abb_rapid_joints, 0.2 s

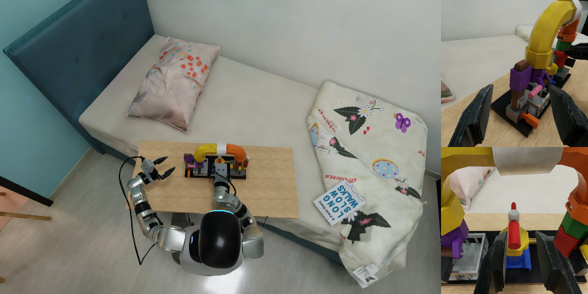R joints -37 -10 33 -27 50 54 -72, 347 -10 241, 96 2 -26, 2 -100 0, 31. L joints -18 27 31 19 -23 8 -77, 329 221 264, 67 -74 0, -74 -67 0, 60. Camera -105 -14 1226, 48 1 -87, 6 -100 2
T_ROB_R: MoveAbsJ [-36.6,-10.4,32.6,-27.0,49.9,54.3,-71.8], vmax, fine, tool0;
T_ROB_R: g_MoveTo 30.8;
T_ROB_L: MoveAbsJ [-18.5,27.1,31.5,18.9,-22.7,8.1,-77.3], vmax, fine, tool0;
T_ROB_L: g_MoveTo 60.4;

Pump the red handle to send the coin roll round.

T_ROB_R: MoveAbsJ [-36.7,-10.2,33.3,-26.9,49.7,54.3,-71.5], vmax, fine, tool0;
T_ROB_R: g_MoveTo 31.6;
T_ROB_L: g_MoveTo 59.7;
